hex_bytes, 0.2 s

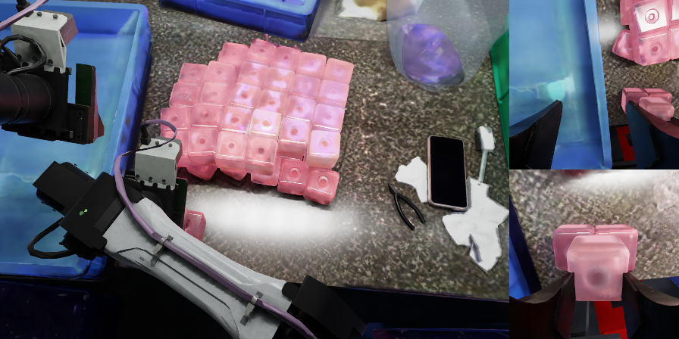R -154 601 159, 11 87 47, 98 -2 -20, 45. L -268 465 269, 10 83 55, 98 1 -18, 69. Camera 705, 0 92 39, 100 0 0

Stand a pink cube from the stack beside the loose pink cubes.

8008008008008008009CA8028017FC800800800324
